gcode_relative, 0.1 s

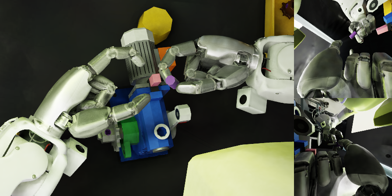R 369 -4 249, -64 76 6, -68 -61 41, 11, tips -43 -88 194, -40 -105 194, -22 -77 100, -1 -79 92, 17 -86 81. L 361 56 270, 10 -98 14, 99 9 -6, 45, tips -50 71 198, -48 126 199, -21 76 100, 0 78 94, 19 84 83. Camera 140 211 900, 29 -24 -93, -3 -97 24

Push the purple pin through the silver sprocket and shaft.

T1 G91 G1 X-1.0 Y4.3 Z4.8 A1.3 B1.3 C0.4 S0.0
T2 G91 G1 X0.0 Y0.0 Z0.0 A0.0 B0.0 C0.0 S48.2
